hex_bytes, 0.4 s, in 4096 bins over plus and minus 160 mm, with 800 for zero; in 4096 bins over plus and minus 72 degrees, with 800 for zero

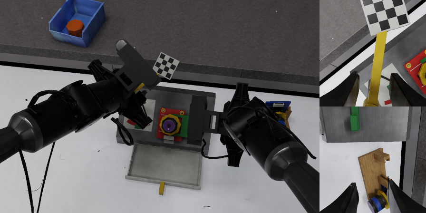R 153 616 396, 8 82 56, 11 -57 81, 31. L -51 564 449, 33 64 70, 66 37 -65, 33. Camera 758, 0 81 58, 100 0 0

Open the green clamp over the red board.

A2375F8B57F581180EB3C7296D368F8337C178CA7B
